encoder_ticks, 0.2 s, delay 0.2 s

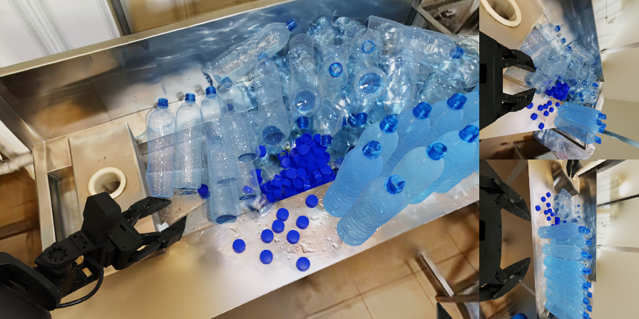R joints 18 -25 -31 -135 -6 49 63, 408 -306 183, 66 55 -51, 64 -76 1, 95. L joints 36 16 18 -156 15 56 -19, 363 224 141, 79 -30 -53, -36 -93 0, 47. Camera 172 2 797, 47 19 -86, 38 -93 0
2249,1768,1698,515,1974,2601,2761,95,2462,2236,2248,273,2218,2689,1830,47

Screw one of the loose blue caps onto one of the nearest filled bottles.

2232,1758,1713,553,1965,2564,2777,95,2461,2249,2185,276,2215,2682,1886,47
